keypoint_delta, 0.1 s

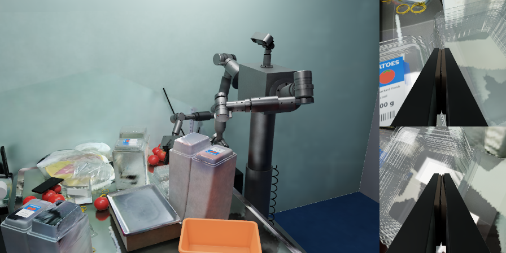R -136 881 1810, -28 72 -63, -73 27 63, 0. L -87 886 1704, -77 63 -14, -13 7 99, 0. Camera 969, 0 34 94, 100 0 0

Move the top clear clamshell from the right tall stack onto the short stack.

R498495504500501501501501501 L502496496500500498501500499
